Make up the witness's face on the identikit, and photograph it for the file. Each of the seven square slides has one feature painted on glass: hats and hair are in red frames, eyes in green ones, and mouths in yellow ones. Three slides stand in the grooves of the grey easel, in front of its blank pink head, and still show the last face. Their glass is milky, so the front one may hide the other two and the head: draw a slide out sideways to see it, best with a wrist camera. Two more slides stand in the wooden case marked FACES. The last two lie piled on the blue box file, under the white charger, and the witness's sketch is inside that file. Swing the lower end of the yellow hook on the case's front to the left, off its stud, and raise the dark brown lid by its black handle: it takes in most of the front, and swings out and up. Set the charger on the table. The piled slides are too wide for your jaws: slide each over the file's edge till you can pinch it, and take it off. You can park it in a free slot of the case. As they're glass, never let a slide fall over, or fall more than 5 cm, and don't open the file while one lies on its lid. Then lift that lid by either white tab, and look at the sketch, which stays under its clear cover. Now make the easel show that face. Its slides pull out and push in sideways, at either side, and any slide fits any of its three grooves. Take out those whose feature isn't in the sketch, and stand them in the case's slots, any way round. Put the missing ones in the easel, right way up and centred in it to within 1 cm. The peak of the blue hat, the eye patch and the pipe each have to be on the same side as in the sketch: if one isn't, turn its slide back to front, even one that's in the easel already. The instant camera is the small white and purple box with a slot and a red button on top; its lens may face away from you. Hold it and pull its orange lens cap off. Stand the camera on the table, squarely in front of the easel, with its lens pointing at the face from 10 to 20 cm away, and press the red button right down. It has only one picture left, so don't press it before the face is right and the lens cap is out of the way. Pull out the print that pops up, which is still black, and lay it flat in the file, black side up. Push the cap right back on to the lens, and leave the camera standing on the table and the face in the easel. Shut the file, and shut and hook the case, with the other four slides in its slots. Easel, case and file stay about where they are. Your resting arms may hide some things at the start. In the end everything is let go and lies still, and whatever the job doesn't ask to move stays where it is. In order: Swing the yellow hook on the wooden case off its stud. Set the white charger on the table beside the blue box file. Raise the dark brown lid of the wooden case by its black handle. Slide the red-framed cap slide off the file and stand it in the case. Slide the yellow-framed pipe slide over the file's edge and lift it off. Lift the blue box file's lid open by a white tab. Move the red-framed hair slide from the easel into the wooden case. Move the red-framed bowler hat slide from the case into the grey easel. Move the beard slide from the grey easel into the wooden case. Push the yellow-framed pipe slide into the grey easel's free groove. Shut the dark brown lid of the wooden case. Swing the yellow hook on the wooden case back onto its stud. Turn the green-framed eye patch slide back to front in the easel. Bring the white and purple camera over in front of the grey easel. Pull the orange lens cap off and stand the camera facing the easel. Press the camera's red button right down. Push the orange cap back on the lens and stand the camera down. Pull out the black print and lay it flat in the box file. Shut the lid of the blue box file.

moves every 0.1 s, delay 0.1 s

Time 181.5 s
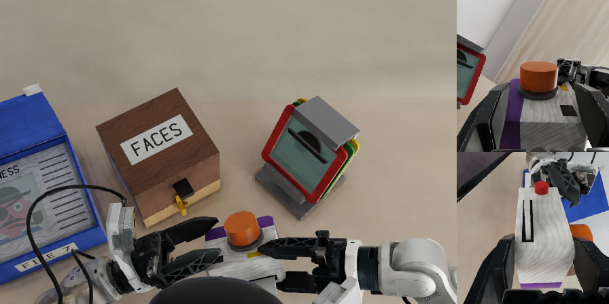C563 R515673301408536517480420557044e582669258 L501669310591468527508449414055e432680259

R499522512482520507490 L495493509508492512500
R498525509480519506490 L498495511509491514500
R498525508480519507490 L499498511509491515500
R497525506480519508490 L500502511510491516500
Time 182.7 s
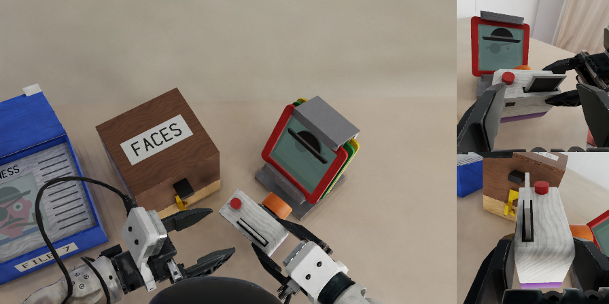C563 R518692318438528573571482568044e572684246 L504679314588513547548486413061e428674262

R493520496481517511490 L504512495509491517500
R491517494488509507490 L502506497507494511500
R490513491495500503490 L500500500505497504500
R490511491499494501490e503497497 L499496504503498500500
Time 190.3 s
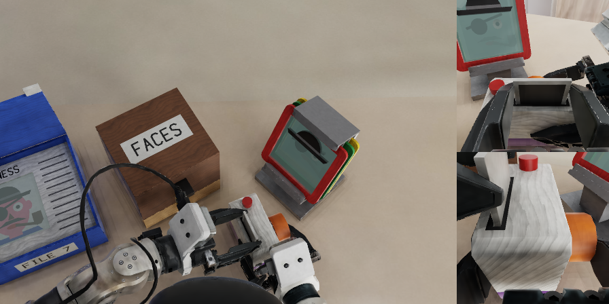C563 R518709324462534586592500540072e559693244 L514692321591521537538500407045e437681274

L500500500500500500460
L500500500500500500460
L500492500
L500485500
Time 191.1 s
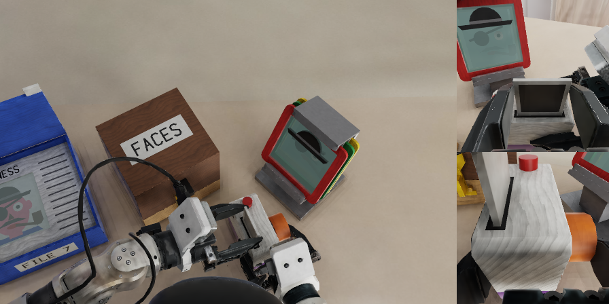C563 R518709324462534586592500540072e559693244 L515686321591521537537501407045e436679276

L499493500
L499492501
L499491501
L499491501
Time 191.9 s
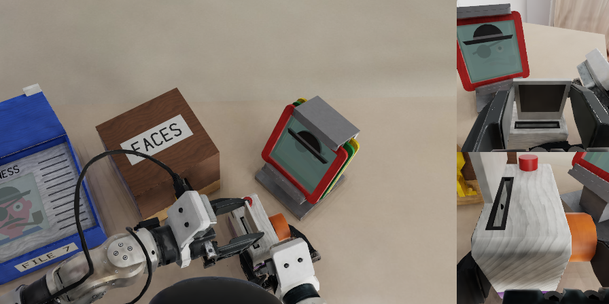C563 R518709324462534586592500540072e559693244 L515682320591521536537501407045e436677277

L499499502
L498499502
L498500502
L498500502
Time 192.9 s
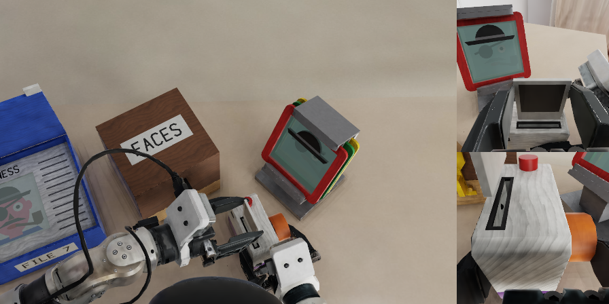C563 R518709324463534586592500540072e559693244 L513681321590524536537501407045e434673277

R500500500500500500508 L454495493487506521490
L453500490483507523490
R503499493 L447508489480504525490
R506498487 L443512487478501525490
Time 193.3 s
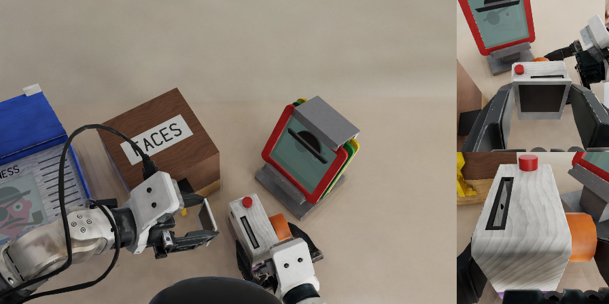C563 R519709323463535586592501540080e560693243 L496681319580554524531497405045e427658276

R508494483 L442514488479497524490
R508492484 L442514491481495524490
R508491485 L444513498485492522490
R509491485 L446511504489491521490
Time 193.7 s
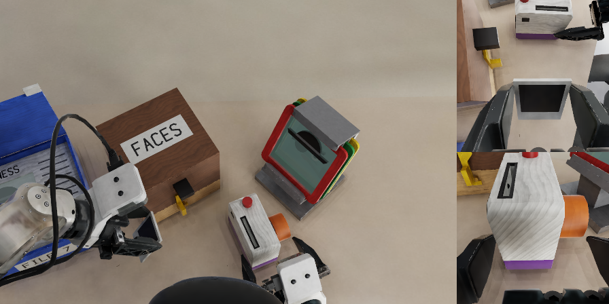C563 R521709317462535586592501540080e562690237 L477684316560579512535487407045e426648275

R509491485 L444510513492490520490
R509492484 L441509520495489521490
R514487489 L438510526496489522490
R519482494 L439512527496490521490
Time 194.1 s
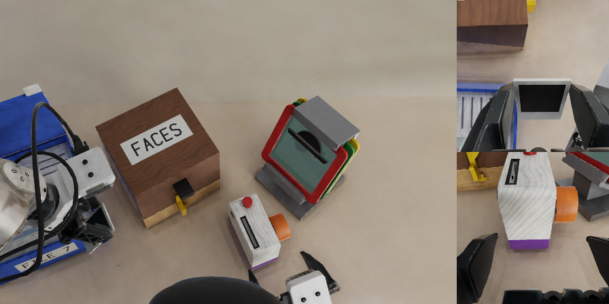C563 R524707311462535586592501540080e565685231 L459686322539591512547491412045e427645277

R522478498 L443514523496491519490
R523478499 L447515517495493518490
R524479498 L447519507491495518490
R524479498 L443523500487496519490
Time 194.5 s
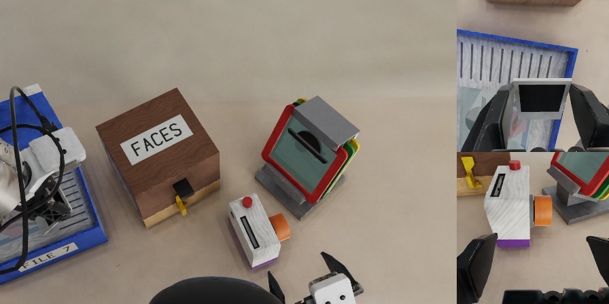C563 R532700310462535586592501540080e569680228 L443692329519598508554497416045e429646282

R516485499e513482497 L459522498490497514490
R508491501e510489501 L477517499496498508490
R503496501 L491514500499499503490
R503499501 L495514501
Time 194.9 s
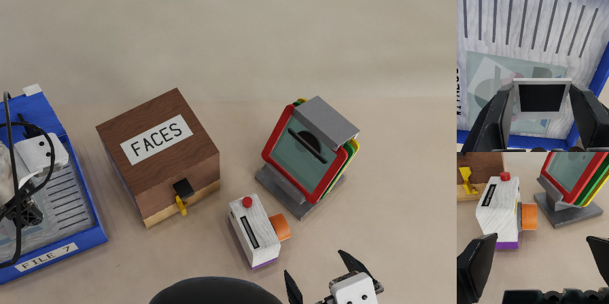C563 R535696309462533586591501540080e572675227 L433699329507600500555496417045e431648284

R502500500 L497508502
R502501500 L498503502
R502500500 L499500502
L499500502
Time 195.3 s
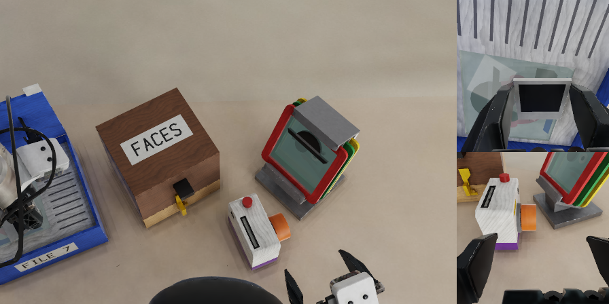C563 R535696309462533586591501540080e572675227 L433701329507600500556496417045e431649284

L499500501501499500514
L499500501501499500512
L499500501500499500509
L498499501
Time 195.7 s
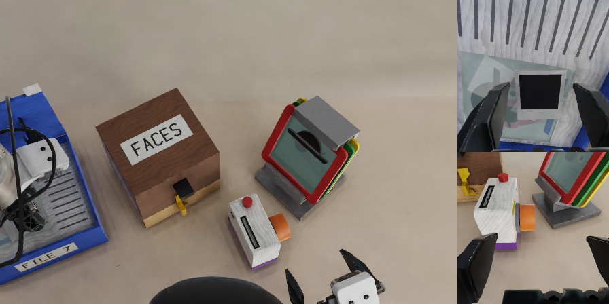C563 R535696309462534586592500540080e572675227 L433701329507600500556496417055e431649285

hold
hold
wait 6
L502478495502500500500
L505455491504499500500
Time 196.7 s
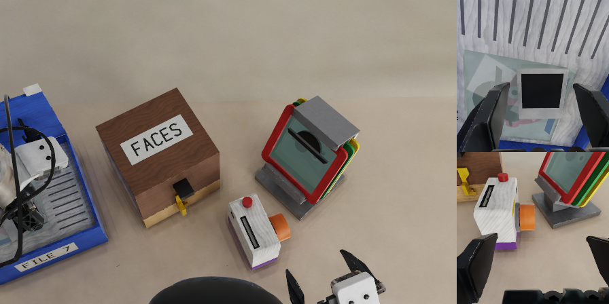C563 R535696309462534586592500540080e572675227 L432699329507600501556497417055e430647282

L505446489513494496500
L503450489521489493500
L504457490522484488500
L509459493520483485500
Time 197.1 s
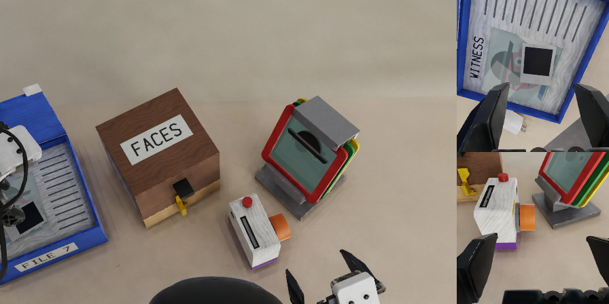C563 R535696309462534586592500540080e572675227 L430680325511597523567510426055e427640273

L506464500516482485489
L503467505513483487489
L498466516514483488483
L491463522516481489488
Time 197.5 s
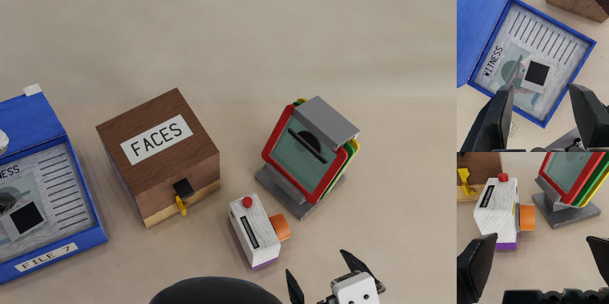C563 R535696309462534586592500540080e572675227 L431667327519588543582510444041e426637268

L487464530517482489493
L484466533518483490500
L480473532516484493488
L479478529513485494488
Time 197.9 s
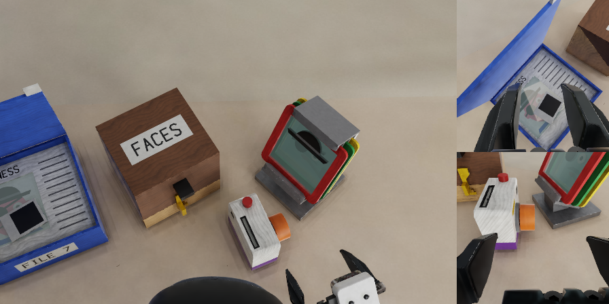C563 R535696309462534586592500540080e572675227 L427654338519574565593509463029e427637273

L479486526510486495482
L478491523508486495488
L477499520505485495482
L477503518504485495488
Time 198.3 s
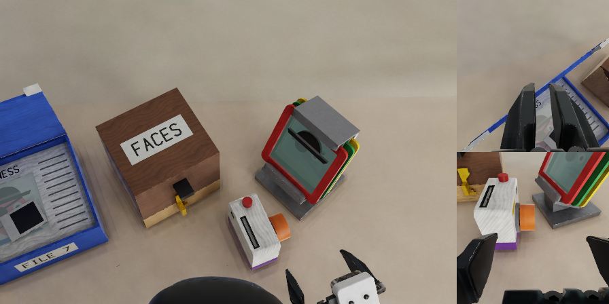C563 R535696309462534586592500540080e572675227 L421650347512565575598505480002e430638279

L471515515499480495500
L466524512495476495500
L476519507495483496500
L486511500497491499500
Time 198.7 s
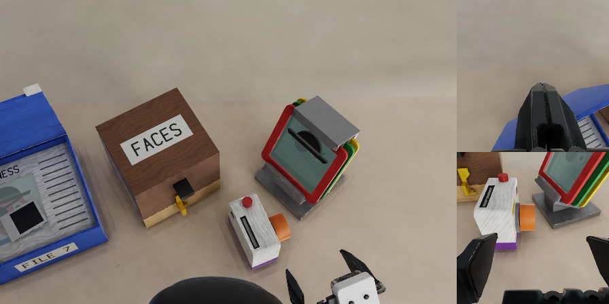C563 R535696309462534586592500540080e572675227 L412655352499566575600497504000e433638285

L495505498498497502500
L501502500
hold
L502501501
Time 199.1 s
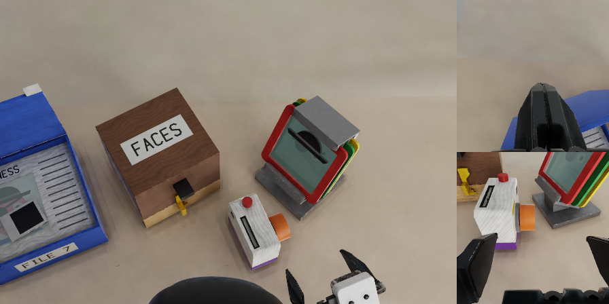C563 R535696309462534586592500540080e572675227 L410656352496567574600499507000e434638286

L502501501
hold
L502500501
hold
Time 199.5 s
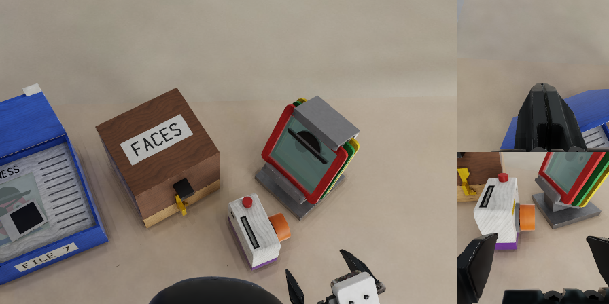C563 R535696309462534586592500540080e572675227 L410656352496567574600499506000e433639286

hold
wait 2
L503506492501501500500
L507513485501502500500
L514509480504506499500
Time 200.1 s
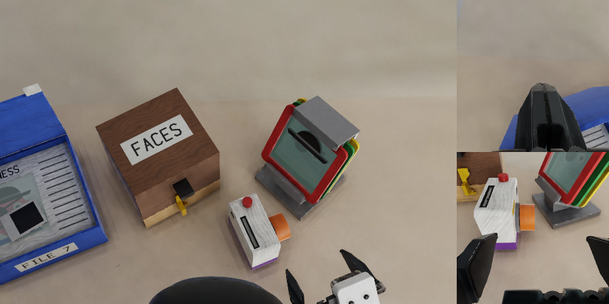C563 R535696309462534586592500540080e572675227 L410661349495569572600501506000e431641283

L516499480507507499500
L515498479506508499500
L513499480506507499500
L511500480506507499500
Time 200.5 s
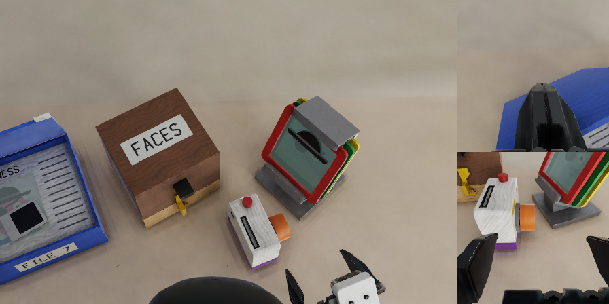C563 R535696309462534586592500540080e572675227 L416664342504566575600499495000e425649272

L509500480507507500500e493510470
L510502478508508500500e494517468
L514507475508510499500
L515510475510512498500
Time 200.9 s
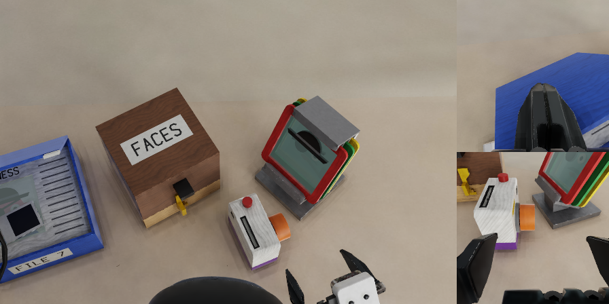C563 R535696309462534586592500540080e572675227 L419670333512562577599499486000e423655261

L513513475510513500500
L507508482510510502500
L505511485509510503500
L505516485509511502500
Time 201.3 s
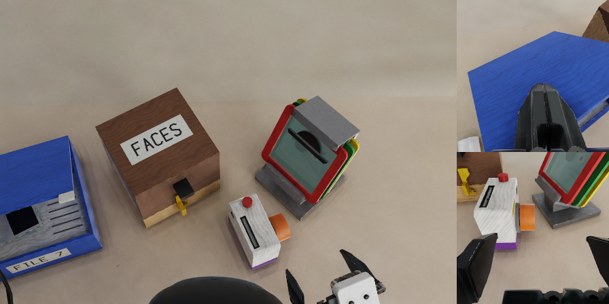C563 R535696309462534586592500540080e572675227 L423677325525555580596497472000e425666250

L504518486507509502500
L503521489507510502500
L503527489507512501500
L500526490505510501500
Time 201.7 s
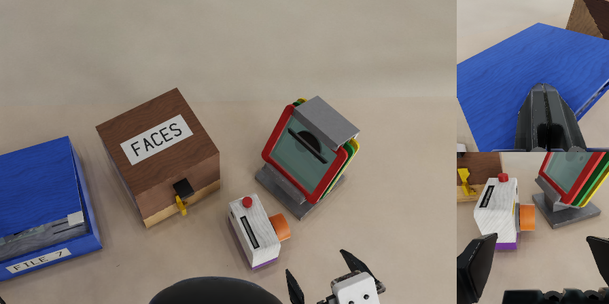C563 R535696309462534586592500540080e572675227 L426686320537547580591497460000e428672244

L499529491505510501500
L498534492505512501500
L497528493503509501500
L496515495501505502500
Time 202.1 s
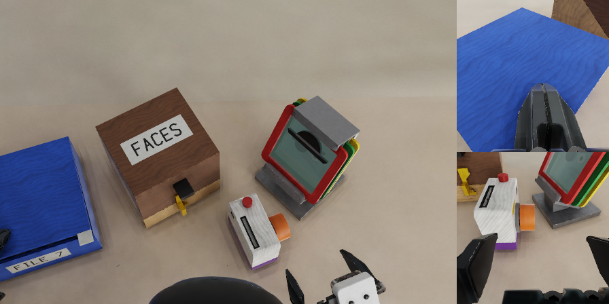C563 R535696309462534586592500540080e572675227 L427696319547541578586499448000e431677243

L497505495
L497503496
L497503496
L494494490
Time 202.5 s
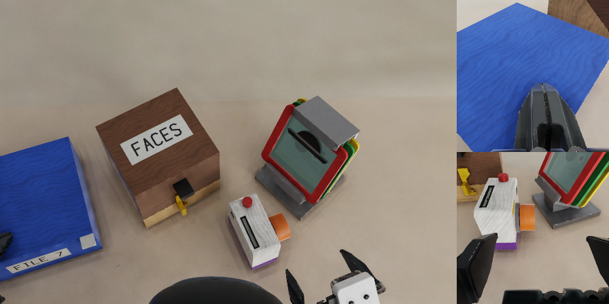C563 R535696309462534586592500540080e572675227 L427696319549540577584501446000e431677243

L491484485
L489475483498499501530
L490468486501500501530
L490467486502500501540
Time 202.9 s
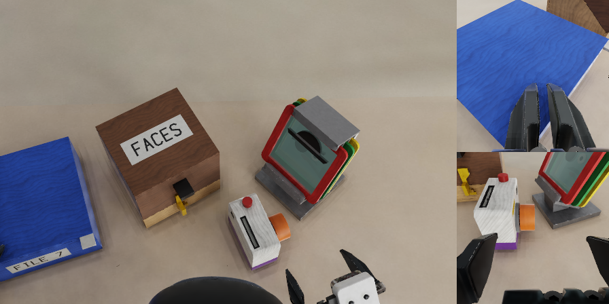C563 R535696309462534586592500540080e572675227 L424692313548543576585499447026e430674241

L490467485502500500524
L493476490501500500512
L496486496
L498493499
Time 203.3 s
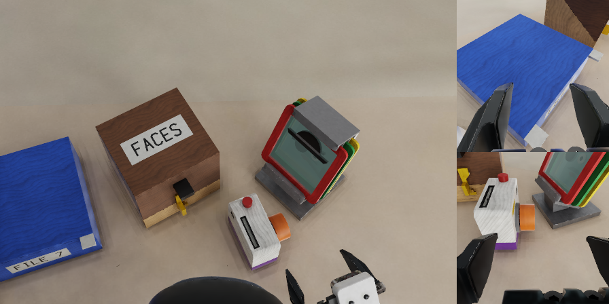C563 R535696309462534586592500540080e572675227 L422684310549542577585499447049e429670239

L499495500
L498495500
L498496500
L499497499
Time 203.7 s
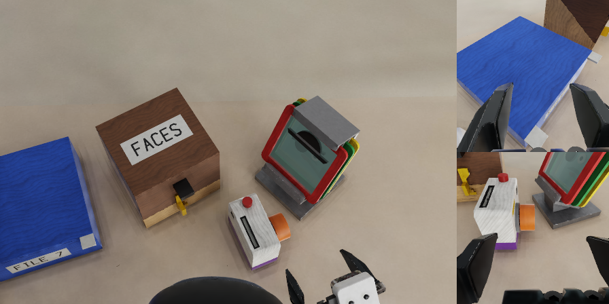C563 R535696309462534586592500540080e572675227 L421684310549542577585500447049e429670239

hold
hold
hold
hold
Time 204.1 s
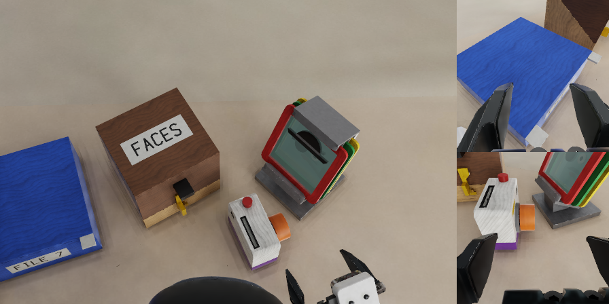C563 R535696309462534586592500540080e572675227 L421683310548542577585500447049e429670238

hold
hold
hold
hold
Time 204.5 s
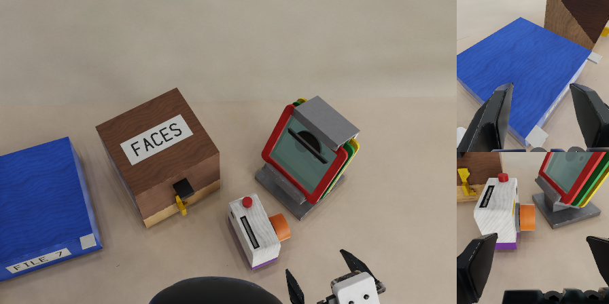C563 R535696309462534586592500540080e572675227 L421683310548542577585500447049e429670238

hold
hold
hold
hold
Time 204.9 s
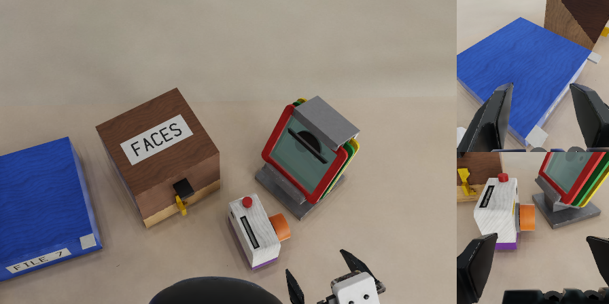C563 R535696309462534586592500540080e572675227 L421683310548542577585500447049e429670238

hold
hold
hold
hold
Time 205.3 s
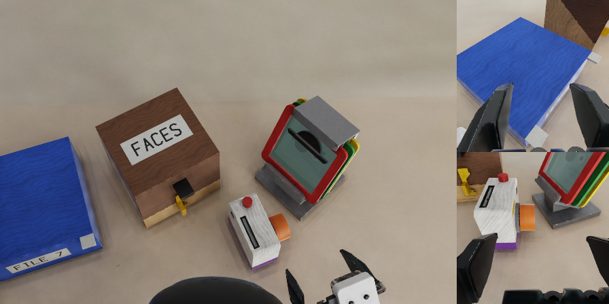C563 R535696309462534586592500540080e572675227 L421683310548542577585500447049e429670238

done
